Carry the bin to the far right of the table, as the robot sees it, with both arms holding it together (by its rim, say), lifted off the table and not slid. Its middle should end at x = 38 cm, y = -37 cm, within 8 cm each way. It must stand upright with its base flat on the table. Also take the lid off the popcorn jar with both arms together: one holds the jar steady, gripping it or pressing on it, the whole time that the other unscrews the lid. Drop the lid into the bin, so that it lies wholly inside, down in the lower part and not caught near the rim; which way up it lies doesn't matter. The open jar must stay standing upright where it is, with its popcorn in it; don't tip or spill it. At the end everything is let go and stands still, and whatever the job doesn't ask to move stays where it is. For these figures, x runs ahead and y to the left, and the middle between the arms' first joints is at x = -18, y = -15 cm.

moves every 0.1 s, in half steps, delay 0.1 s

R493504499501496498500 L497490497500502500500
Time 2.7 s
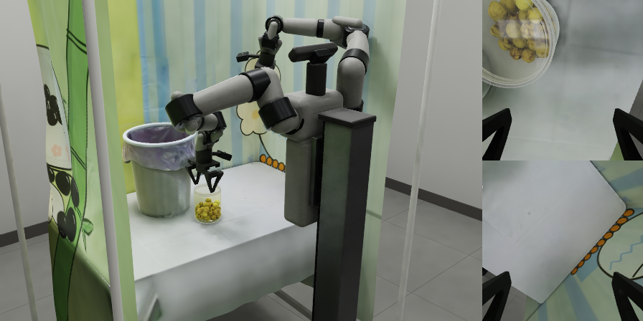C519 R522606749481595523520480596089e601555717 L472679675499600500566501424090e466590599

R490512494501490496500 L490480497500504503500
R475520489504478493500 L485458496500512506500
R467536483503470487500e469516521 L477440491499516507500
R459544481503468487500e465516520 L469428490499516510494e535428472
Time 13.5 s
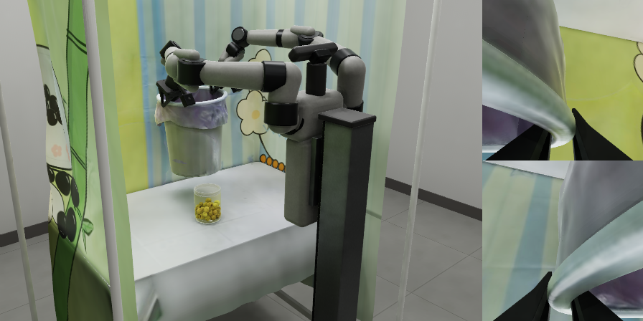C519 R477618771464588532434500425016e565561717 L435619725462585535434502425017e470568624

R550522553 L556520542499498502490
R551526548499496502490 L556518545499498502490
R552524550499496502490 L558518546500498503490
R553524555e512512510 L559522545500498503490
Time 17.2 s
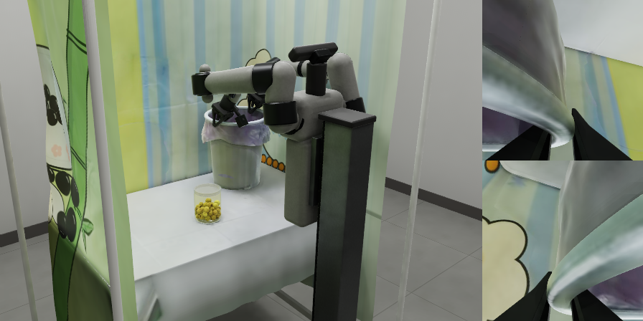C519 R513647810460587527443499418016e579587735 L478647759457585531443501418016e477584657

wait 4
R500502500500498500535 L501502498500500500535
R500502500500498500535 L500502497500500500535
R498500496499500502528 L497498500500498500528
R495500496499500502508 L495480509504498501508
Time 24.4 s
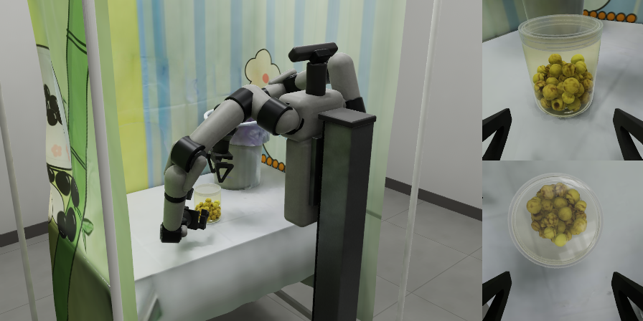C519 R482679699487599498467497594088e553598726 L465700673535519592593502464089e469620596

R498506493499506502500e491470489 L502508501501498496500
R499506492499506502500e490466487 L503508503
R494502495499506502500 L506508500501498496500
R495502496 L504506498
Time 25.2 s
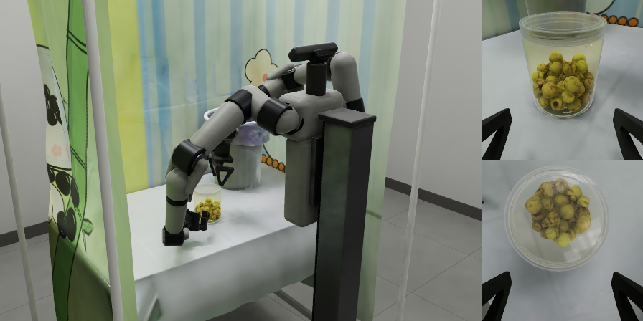C519 R483681698487599498472498596088e551592723 L465701674534517593594500466089e469623596

R497498495
R498498496
hold
hold
hold
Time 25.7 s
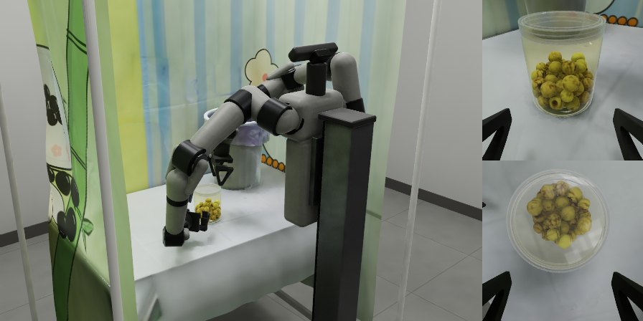C519 R483681698486599497472499596088e551592723 L466702674534517593594500466089e469623596

hold
R503516500 L504504514
R506532500 L510508529
R506526500 L508506525
R506528500e486480483 L506506521
R500526500e481472476 L503506521
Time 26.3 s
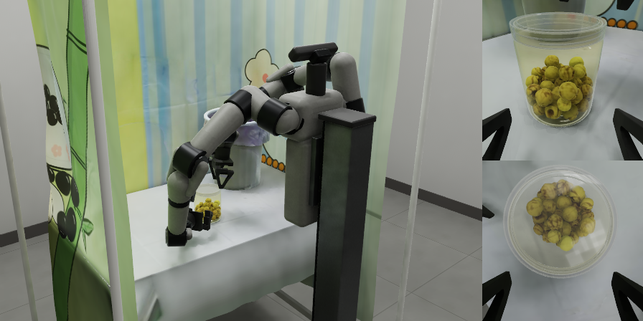C519 R483685697486599496473500596088e551593723 L468702677534516593594499466089e469625598

R499516502 L503504524
R491510498 L503502524
R500514500 L502502520
R502512501e487478481 L500500513
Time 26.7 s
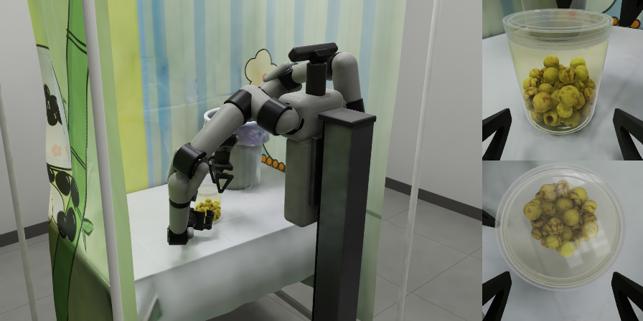C519 R482688697486599497472499596088e548590719 L469704681534516593594499466089e470626599

R503510500e484470476 L499500510
R492496501 L498498512
R484494500 L501498514
R494502498 L501498514
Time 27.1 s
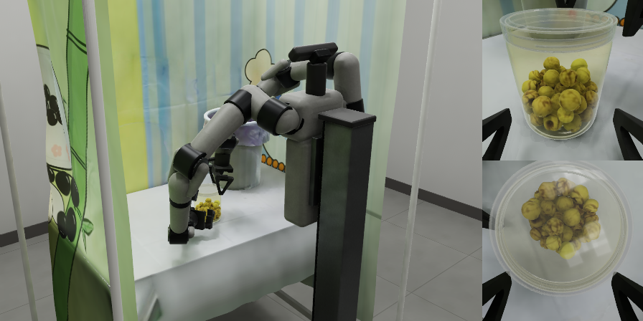C519 R483690697486599497472499596088e546587716 L469704682534516593594499466089e469627600

R496502499e488480480 L502500510
Re490480481 L500500506
R499496502
hold
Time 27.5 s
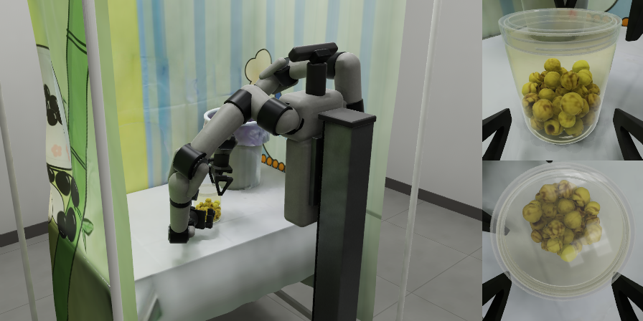C519 R482690697487599497472499596088e544585714 L470704683534516593594499466089e469627600

hold
hold
hold
hold
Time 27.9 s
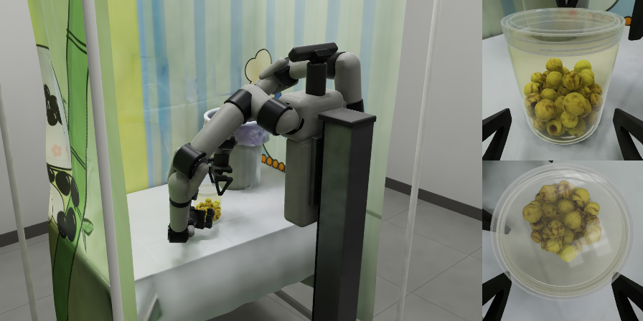C519 R482690697487599497472499596088e544585714 L469704684533517593594500466089e469627600

hold
R499500502 L504498511
L507500519
R497500500 L509498518
R497500500e490484481 L508500512
R496502499e487482478 L505500510
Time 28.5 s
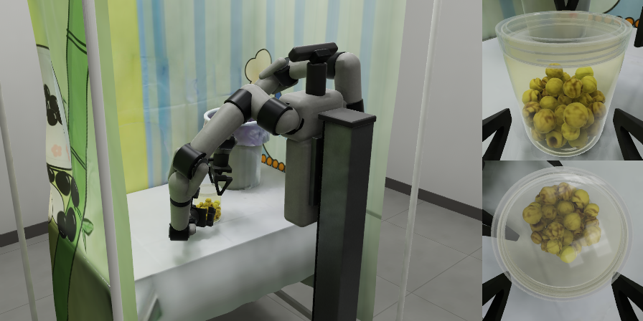C519 R481690697486599497472499596088e544584714 L470704687533517593594500466089e469627601

R496500499 L505500510
R496500499 L507500511
L505502507
R498502499e492488485 L505502507
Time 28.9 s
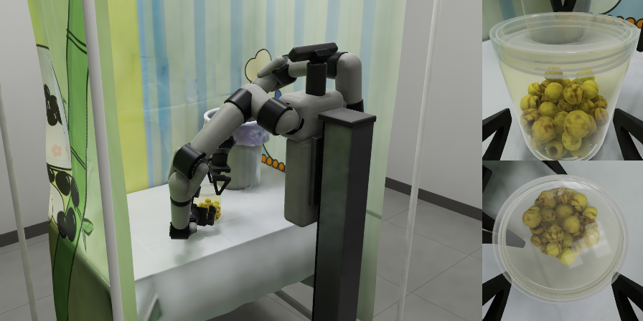C519 R480690696486599497472499596088e542582711 L471704689533517593594500466089e469627602

R496502499e488486480 L505500507
R494500498 L503500505
R497502497 L503500503
R500502497 L504500501
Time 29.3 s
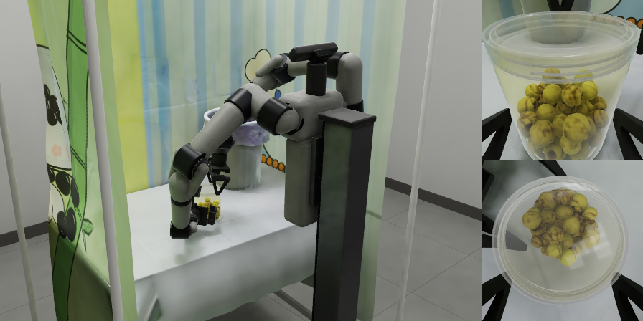C519 R480690697486599498472498596088e541581709 L471704690533517593594500467090e469627602

R500502497 L504500501
R500502497 L504500501
R500502497497500500493 L504500501500500500493
R500502497497500500493 L504500501500500500493
R501502496499500502494 L504500501500500500494
R501502496500500500504 L504500501500500500504
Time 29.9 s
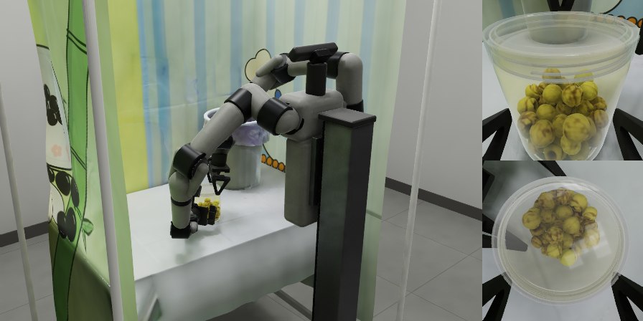C519 R480690697486599497472499596088e541581709 L471704690532517593594500467089e469627602

hold
R500500500500500500490 L503500500501502498490
hold
hold
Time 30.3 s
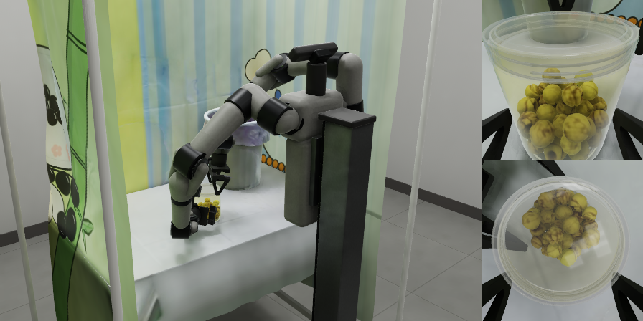C519 R480690697486599497472499596088e541581709 L471704690532517593594500467089e469627602

hold
hold
hold
hold
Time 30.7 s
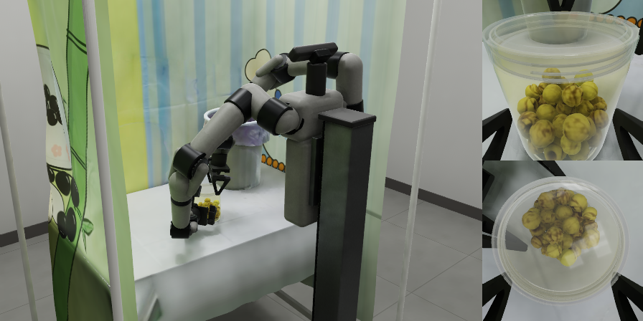C519 R480690697486599497472499596087e541580708 L471704690533517593594500467089e469627602

hold
hold
R499500504500490500490
R498500506500480500490
R496500505500470500490
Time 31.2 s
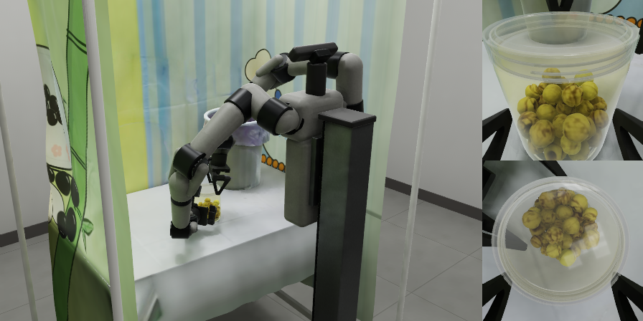C519 R480690697486599497468499595087e541580708 L471704690533517593594500467089e469627603

R495500503500464500490
R495500503500460500490
R492498504499460502490
R492498504499460502490
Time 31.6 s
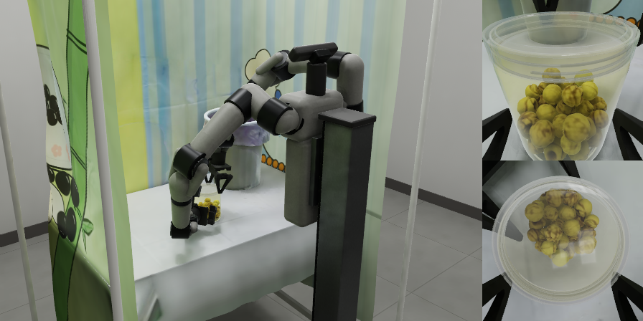C519 R479690699488599494445499584087e541578706 L471704690533517593594500467089e469628603

R492498504498460499490
R492498501498460499490
R492500501500460500490
R492500501500460500490e503504505
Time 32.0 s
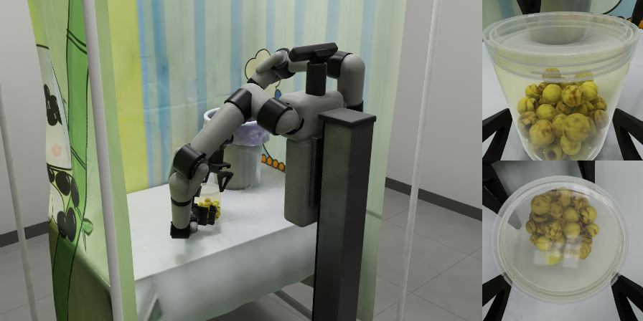C519 R478690701490599490422499562087e541576705 L471704690533517593594500467089e469628603

R493498499500460500490e504506508
R490500499497462500490
R490500499497462500490
R490500497498460499490
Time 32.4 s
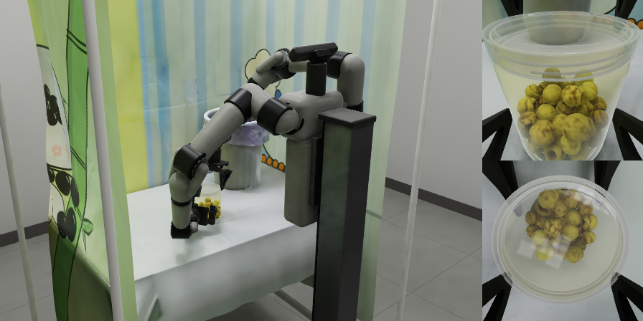C519 R476690702493599489409499541087e541576705 L471704690533517593594500467089e469628603

R490500497498460499490
R490498497498460499490e501514511
R490498494497462500490e502516513
R488496495497464500490
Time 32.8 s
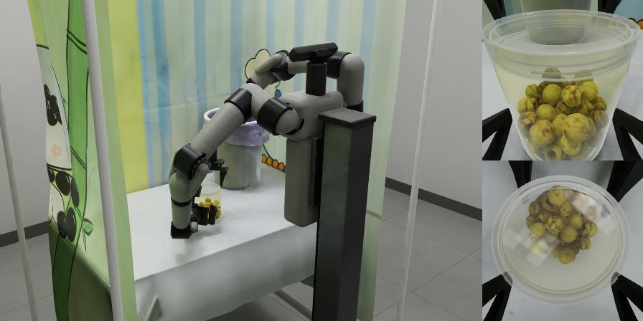C519 R474689702498599488401499513087e540578705 L471704690533517593594500467089e469628603

R491498495497462500490
R491500492500460500490
R491500492498460499490
R492500491498460499490e493520505
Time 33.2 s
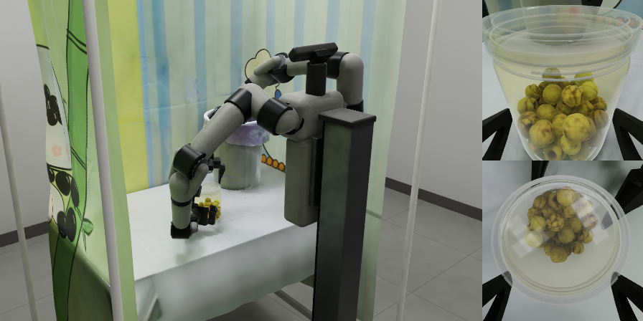C519 R472688702501599487401499485087e539580706 L471704690533517593594500467089e469628603

R491500489498462499490e493522505
R490498494499464502490
R492498491497462500490
R492494491500462500490
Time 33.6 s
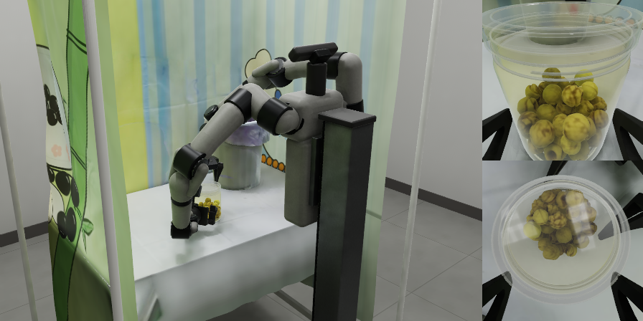C519 R470687702505599488409499458087e537584705 L471704690533517593594500466089e469628603

R493494489498466499490
R495490493500480500490
R498490496500492500490
R500492506
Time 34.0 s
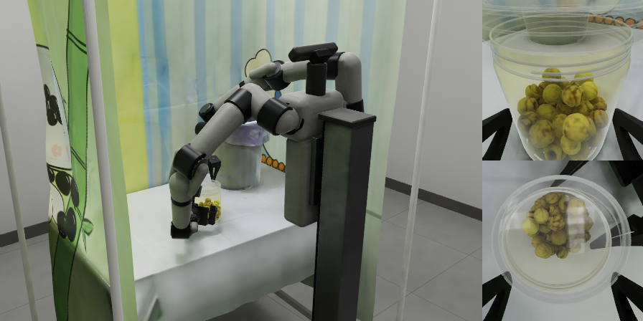C519 R469686699507599488419499442087e535586703 L471704690533517593594500466089e469628603

R500494506
R499498507
R500498506
R502498507
R502498507
R500498506
hold
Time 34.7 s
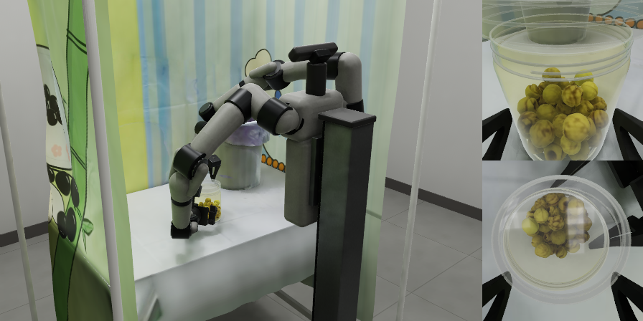C519 R469685699507599488419499441087e535585703 L471704690533517593594500466089e469628603

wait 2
R500492503
R502482504
R506460515
R511442533
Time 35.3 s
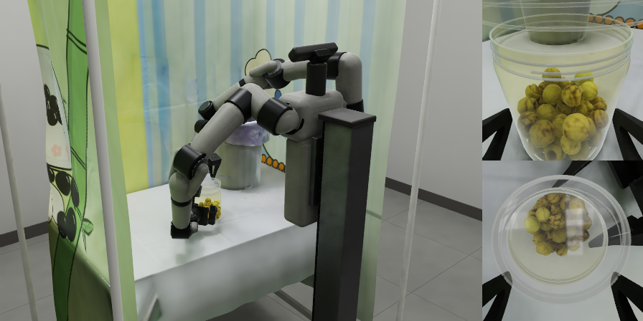C519 R469683699508599489420500440087e536584703 L471704690533517593594500466089e469628603

R505458531
R507460529502504501490 L500500500500500500514
R512452529
R512436536
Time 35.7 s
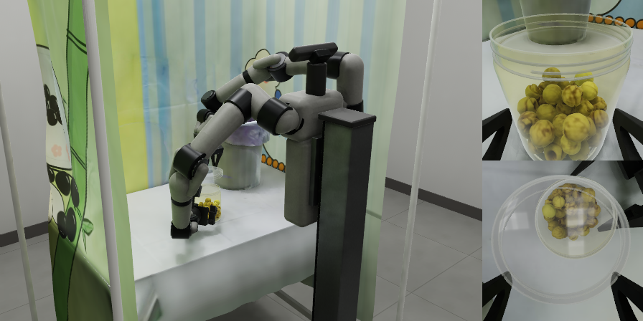C519 R471674705508599490420500440087e539578704 L471704690533517593594500466089e469628603

R506458534
R507460532502506501490
R504474517e515488510 Le500498500
R503460524
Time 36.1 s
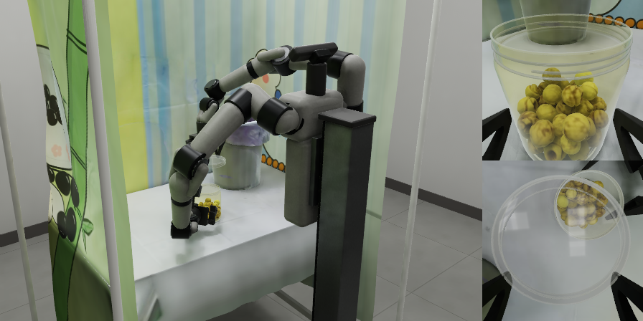C519 R473665711507599490419500441087e542573705 L471704690533517593594500466090e469628603

R514452536
R511462533
R507458529 L498500496
R511450533 L498500493
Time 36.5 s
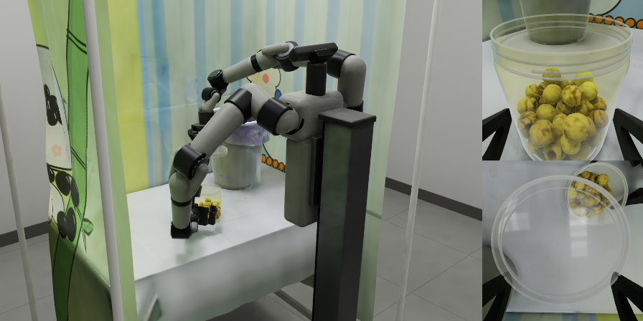C519 R475657716508599491419501441087e545570707 L471704690533517593594500466090e469628603

R512436542500504503490 L498500490
R507456538503506503490 L499500492
R507458532 L497496485
R511450533 L494494474
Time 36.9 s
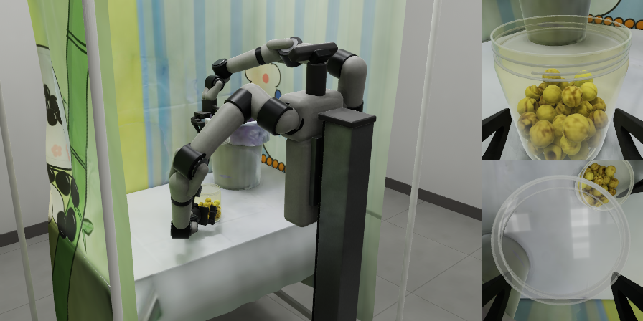C519 R477647723507599492419502442087e548567708 L471703690533516593594500466090e469627602

R510440537 L488496464
R508460533 L495498475
R510466537502506504490 L495494472
R517464545502506504490 L491488464
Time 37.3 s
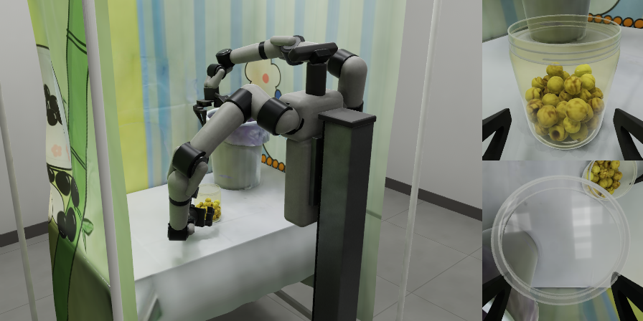C519 R479638730507599493418502442087e550565709 L469702685533516593594500466090e469625600

R514456551503506505490 L487488457
R520466566508510506490 L491490464
R521482565508510506490 L496490473
R521488568510510506490 L498490477
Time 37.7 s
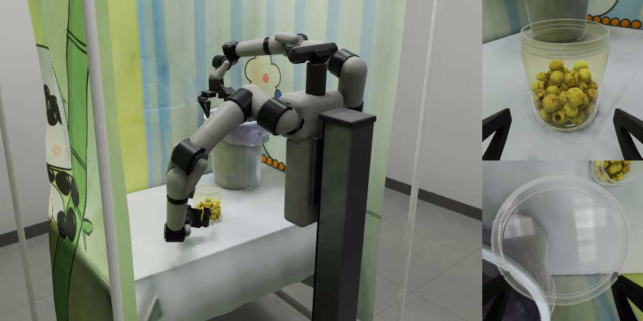C519 R483632740504600496416501445087e553564710 L466700678533517593594500466090e469622597

R523494572510512506490 L500494484
R524500570509512508490 L502498491
R525502573509512508490 L503500497
R518502550506508505490 L503500497
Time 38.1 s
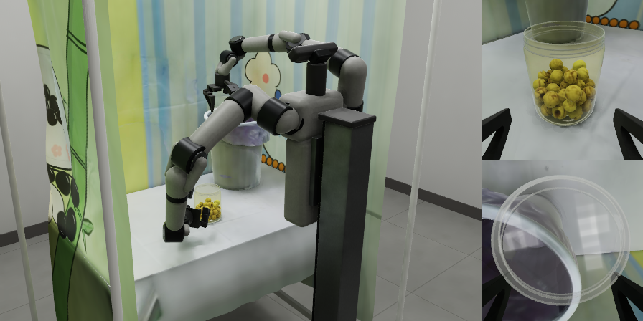C519 R486629754499600504413501451087e555564711 L466699676533517593594500466090e469621596

R518506547506508505490
R521506559508510506490
R523506566510512506490
R518504550506510505490
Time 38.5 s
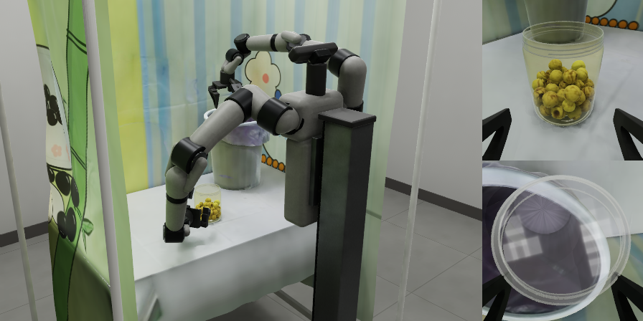C519 R490629765496599511410501456087e555565713 L466699676533516593594500466090e469621596

R513506537505506504490
R512506539505506504490
R510506535503506505490
R506506524502504504490
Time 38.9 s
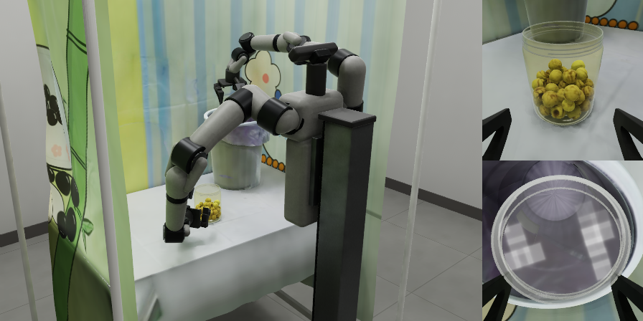C519 R494629774495598517408502461087e556566714 L466699676533516593594500466090e469621596

R503506518502504504490
R504504517
R502504510
R502504510500502503490
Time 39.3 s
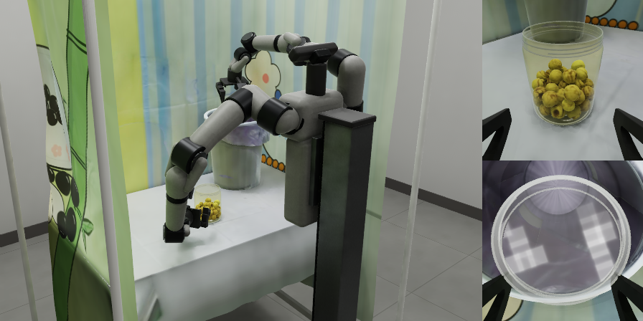C519 R496629778494598519407501464087e555567715 L466699676533516593594500466090e469621596

R498506506
R501506508500502503490
R502506510
R501504511500502503490
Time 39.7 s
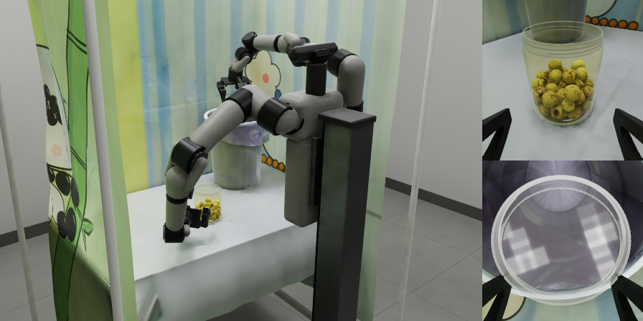C519 R496629780493598519407500464087e555568715 L466699676533516593594500466090e469621596

R502506510
R497506500
R495506496
R495506496
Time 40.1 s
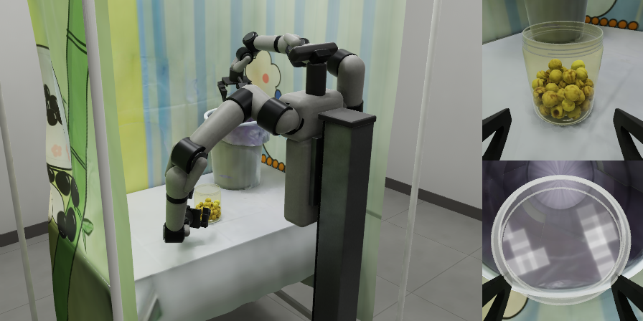C519 R497629782493598520406500465087e555569715 L466699676533516593594500466090e469621596

R496504499
R496502499
R497504497
hold
hold
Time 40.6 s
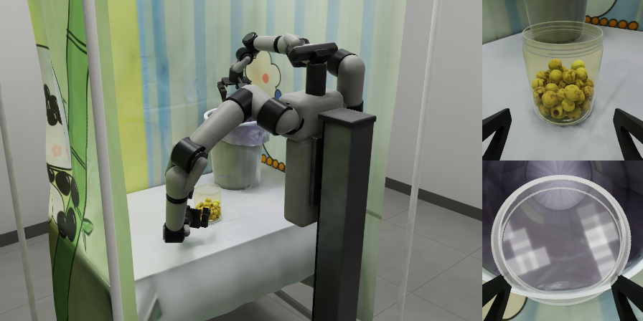C519 R496629781492598520406500465087e555569715 L466699676533516593594500466090e469621596

hold
R500500500500500500514
hold
hold
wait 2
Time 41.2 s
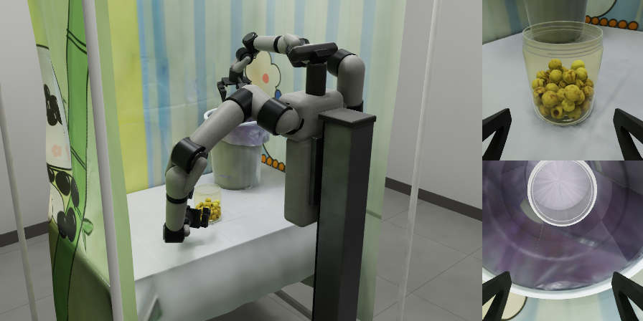C519 R496629781492598520406500465088e555569715 L466699676533516593594500466090e469621596

hold
R501490496
R499480492
R500466484
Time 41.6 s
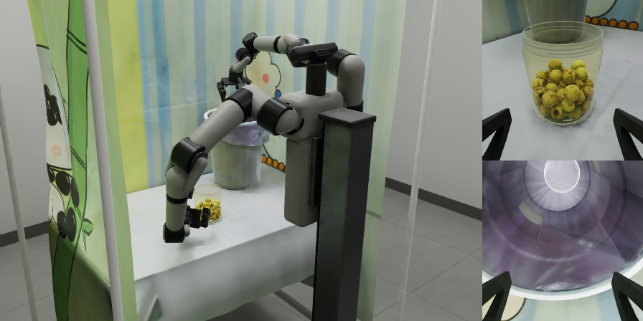C519 R496630780492598518407499464088e555568715 L466699676533516593594500466090e469621596

R504450485
R506456492
R507470498
R506486502
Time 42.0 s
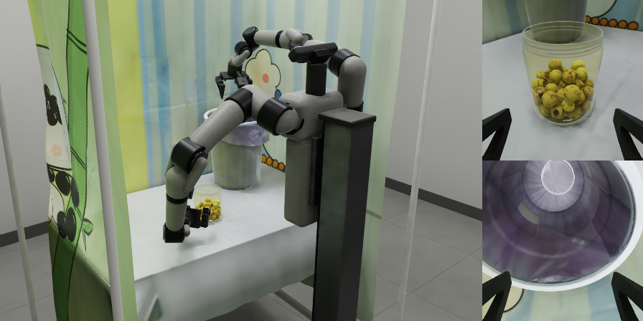C519 R495623776491598518407499463088e557564714 L466699676533516593594500466090e469621596

R505494504
R503496503
R503498503
R503498503
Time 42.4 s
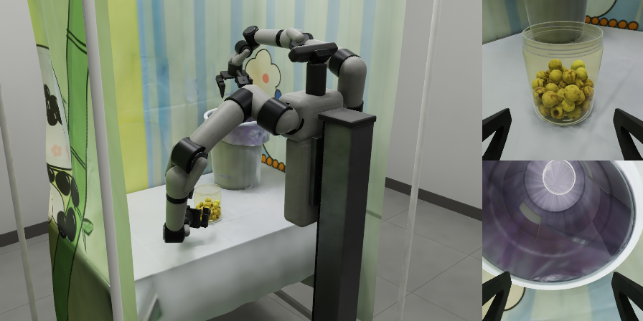C519 R495622776492598519407499464088e557564713 L466699676533516593594500466090e469621596

hold
hold
hold
hold
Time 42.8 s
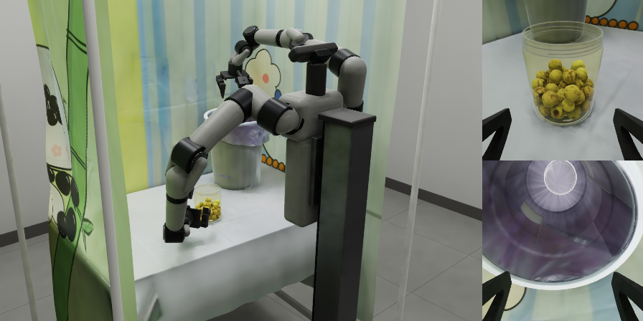C519 R496622776493598519407500464088e557564713 L466699676533516593594500466090e469621596

hold
hold
hold
hold
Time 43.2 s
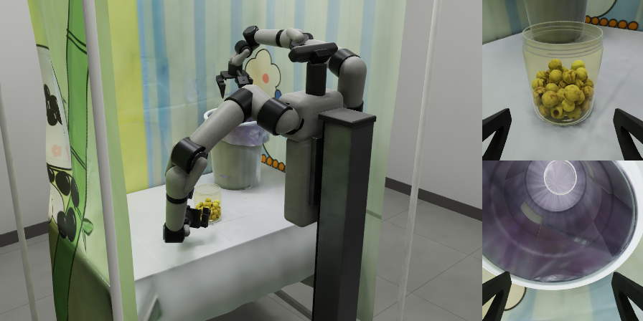C519 R496622776493598519407500464088e557564713 L466699676533516593594500466090e469621596

hold
hold
hold
hold
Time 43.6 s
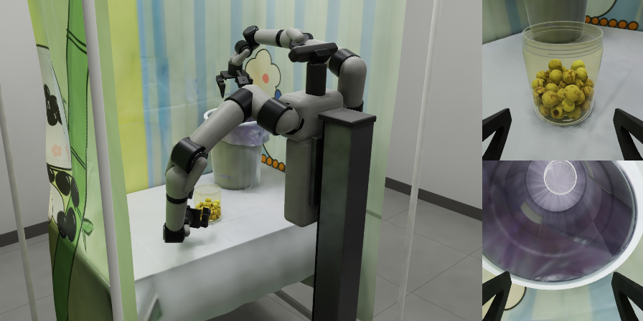C519 R496622776493598519407500464088e557564713 L466699676533516593594500466090e469621596

done
